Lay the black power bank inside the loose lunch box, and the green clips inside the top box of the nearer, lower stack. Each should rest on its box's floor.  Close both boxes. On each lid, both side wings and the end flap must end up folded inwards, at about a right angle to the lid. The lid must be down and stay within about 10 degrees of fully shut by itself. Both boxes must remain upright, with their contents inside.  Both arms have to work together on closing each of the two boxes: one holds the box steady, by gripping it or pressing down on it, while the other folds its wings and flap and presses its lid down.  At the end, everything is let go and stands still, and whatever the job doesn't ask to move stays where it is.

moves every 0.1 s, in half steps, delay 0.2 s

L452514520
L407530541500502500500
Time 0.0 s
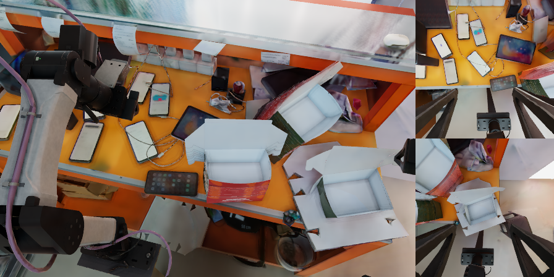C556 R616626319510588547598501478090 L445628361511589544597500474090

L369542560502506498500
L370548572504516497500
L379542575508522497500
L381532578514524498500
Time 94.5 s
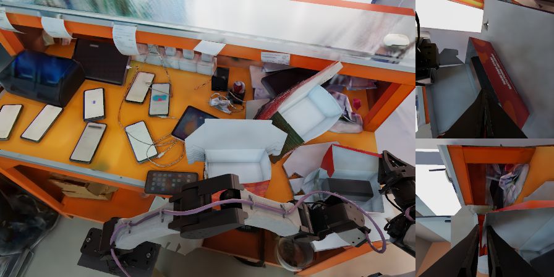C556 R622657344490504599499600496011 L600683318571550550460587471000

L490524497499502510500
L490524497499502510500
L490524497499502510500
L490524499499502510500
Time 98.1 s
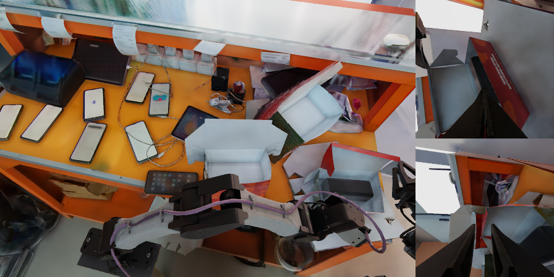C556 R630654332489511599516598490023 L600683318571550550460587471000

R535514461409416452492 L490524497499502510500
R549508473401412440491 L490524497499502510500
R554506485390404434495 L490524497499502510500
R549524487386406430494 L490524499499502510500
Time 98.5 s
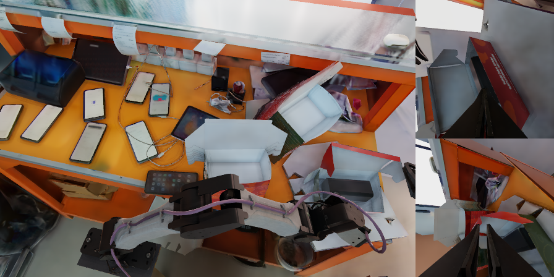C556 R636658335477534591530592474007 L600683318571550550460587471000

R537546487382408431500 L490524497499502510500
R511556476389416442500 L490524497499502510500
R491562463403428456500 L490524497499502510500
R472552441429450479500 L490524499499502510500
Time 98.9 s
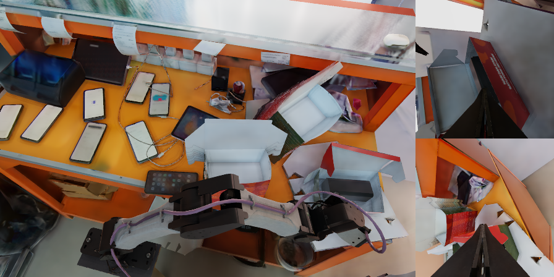C556 R650658343475568569563566458000 L600683318571550550460587471000

R462536426451476498500 L490524497499502510500
R474514441469490506500 L490524499499502510500
R483502464483496506500 L490524497499502510500
R487498476489498506500 L490524499499502510500
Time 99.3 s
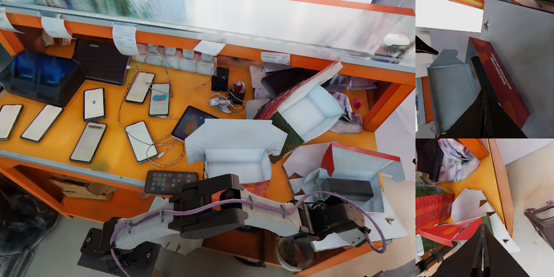C556 R647665339472586543579546459000 L600683318571550550460587471000

R489496481491500507500 L490524497499502510500
R490494485493500507500 L490524497499502510500
R492496489495500505500 L490524497499502510500
R493500493 L490524499499502510500
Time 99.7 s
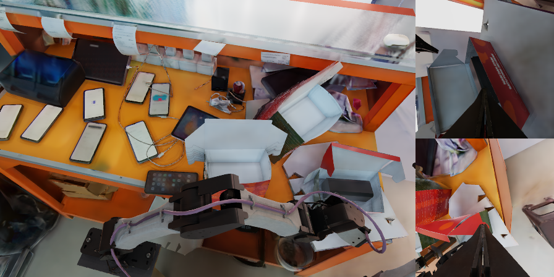C556 R646664337471587539579545458000 L600683318571550550460587471000

R496502497 L490524499499502510500
L490524497499502510500
L490524497499502510500
L490524497499502510500
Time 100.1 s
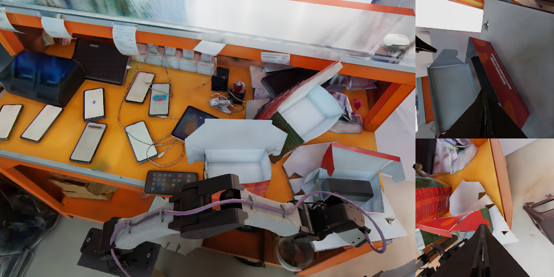C556 R646664336470588537578545457000 L600683318571550550460587471000

L490524497499502510500
L490524497499502510500
R500518500 L490524497499502510500
R498538498 L490524499499502510500
R495558495 L490524497499502510500
R493566493 L490524497499502510500
R493544493 L490524497499502510500
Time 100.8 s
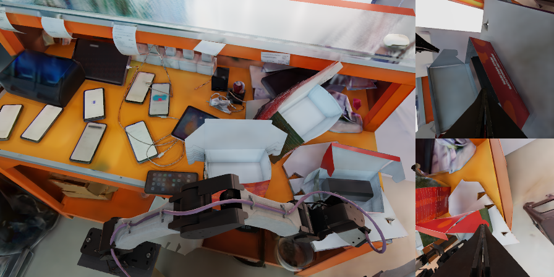C556 R645669335469588537578546457000 L600683318571550550460587471000

R493522493503498496500 L490524497499502510500
R486506488505498495500 L490524497499502510500
R479498481505500495500 L490524499499502510500
R469490478505500495500 L490524497499502510500
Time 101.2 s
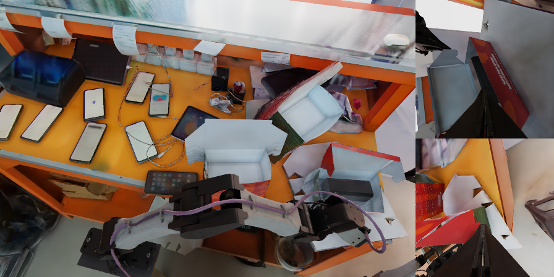C556 R643676333468588535577546456000 L600683318571550550460587471000

R467480482507500493500 L490524497499502510500
R469476492507500493500 L490524497499502510500
R465476497507500495500 L490524499499502510500
R464476503506502497500 L490524497499502510500
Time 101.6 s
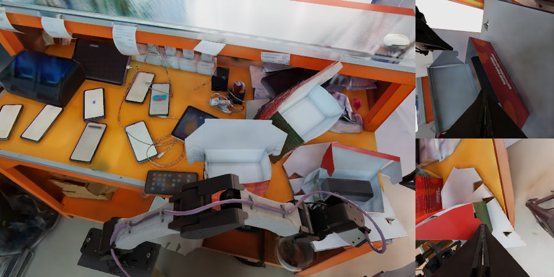C556 R639676330468588536578546457000 L600683318571550550460587471000

R461476507 L490524497499502510500
R471478508 L490524497499502510500
R480484505 L490524499499502510500
R494472497 L490524499499502510500
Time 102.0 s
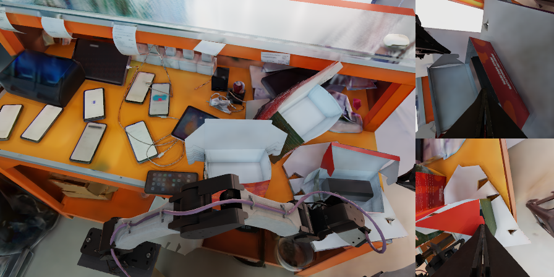C556 R635673330469588537578546458000 L600683318571550550460587471000

R501458490 L490524497499502510500
R503452490 L490524497499502510500
R503450492 L490524497499502510500
R501462492 L490524497499502510500
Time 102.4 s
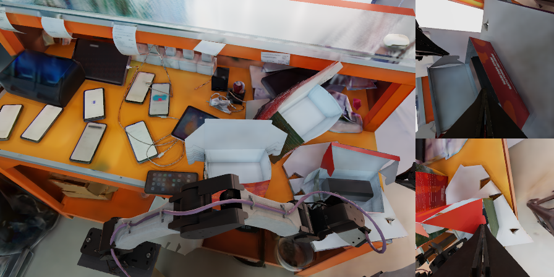C556 R635671330469588536578546457000 L600683318571550550460587471000

R495472493 L490524499499502510500
R493476495 L490524499499502510500
R496478497 L490524497499502510500
R496478499506498497500 L492524497499502510500
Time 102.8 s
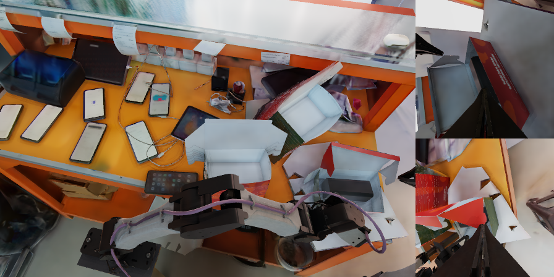C556 R635669329468588536577546456000 L600683318571550550460587471000

R498478498506498497500 L490524497499502510500
R498480498506498497500 L490524497499502510500
R498486500 L490524497499502510500
R498492502 L490524499499502510500
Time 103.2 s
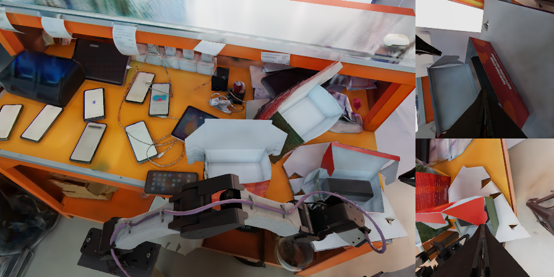C556 R635667329469588537578546457000 L600683318571550550460587471000

L490524499499502510500
L490524497499502510500
L490524497499502510500
L490524497499502510500
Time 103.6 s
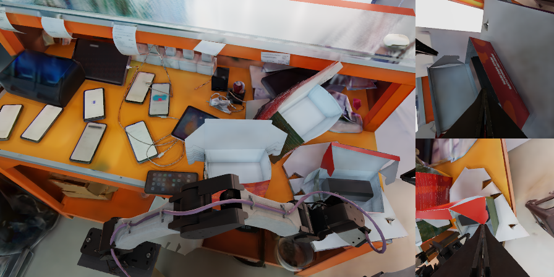C556 R635666329470587538579546458000 L600683318571550550460587471000

L490524499499502510500
L490524499499502510500
R506474513502498486500 L490524497499502510500
R514444526506494469500 L490524497499502510500
R517420540508490455500 L490524497499502510500
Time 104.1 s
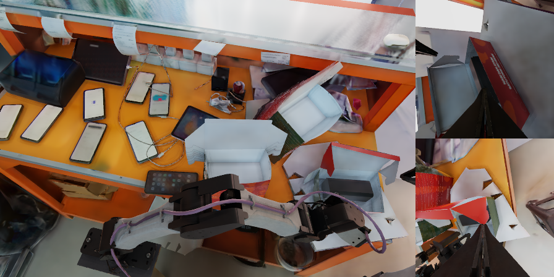C556 R635666329469587539579546458000 L600683318571550550460587471000

R513408549507490445500 L490524499499502510500
R493436555500492456500 L490524497499502510500
R476470560492496471500 L490524499499502510500
R457510558483502496500 L490524497499502510500
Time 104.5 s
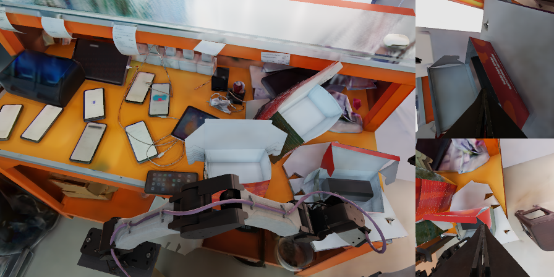C556 R635651338486589544590529469000 L600683318571550550460587471000

R449536559476508517500 L490524497499502510500
R445554560471514536500 L490524497499502510500
R437554559468516547500 L490524497499502510500
R450556533477514537500 L490524497499502510500
